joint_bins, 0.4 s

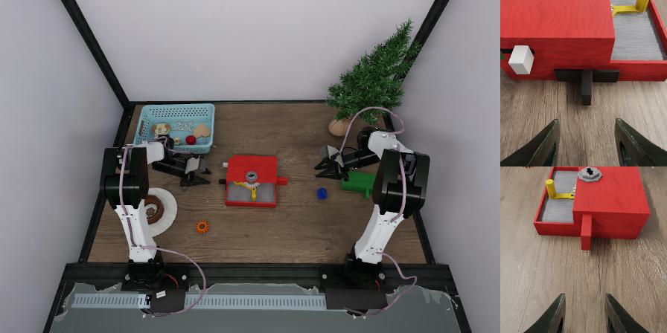R joints -10 111 75 -69 -55 -109, 325 -224 108, -1 83 -55, 100 0 -1, 28. L joints 0 119 70 -45 57 95, 342 168 46, -3 -83 -55, -100 3 0, 39. Camera -168 -8 952, 52 2 -85, 0 -100 -2

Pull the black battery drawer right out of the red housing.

128 128 128 128 128 128 77 128 126 126 129 127 127 109
